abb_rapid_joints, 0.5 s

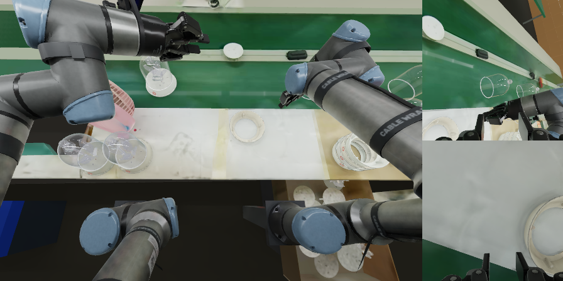R joints -82 -96 -115 -64 103 161, 461 -310 123, -12 21 -97, -43 87 24, 32. L joints -80 -70 -120 -51 35 -14, 458 27 418, 42 -76 -50, -9 -58 81, 41. Camera 77 2 758, 33 -1 -94, 0 -100 1
T_ROB_R: MoveAbsJ [-81.6,-95.6,-115.1,-64.0,103.3,160.8], vmax, fine, tool0;
T_ROB_R: g_MoveTo 31.7;
T_ROB_L: MoveAbsJ [-80.1,-69.8,-119.9,-50.7,35.3,-14.0], vmax, fine, tool0;
T_ROB_L: g_MoveTo 40.5;

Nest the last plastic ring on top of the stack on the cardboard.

T_ROB_R: MoveAbsJ [-74.0,-99.0,-112.4,-65.1,103.8,152.1], vmax, fine, tool0;
T_ROB_R: g_MoveTo 31.1;
